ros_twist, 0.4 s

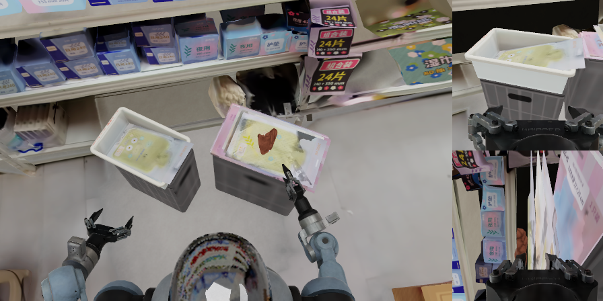R 453 -213 520, 93 38 0, 0 0 -100, 32. L 293 339 562, 78 -21 -60, -24 -97 2, 104. Camera 26 -8 1676, 40 0 -92, -1 -100 0

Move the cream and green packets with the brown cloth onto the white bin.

right_twist: {linear: {x: 0.001, y: 0.000, z: -0.003}, angular: {x: 0.01, y: -0.01, z: 0.01}}
right_gripper: {position: 0.000}
left_twist: {linear: {x: 0.000, y: 0.000, z: 0.000}, angular: {x: 0.00, y: 0.00, z: 0.00}}
left_gripper: {position: 0.104}
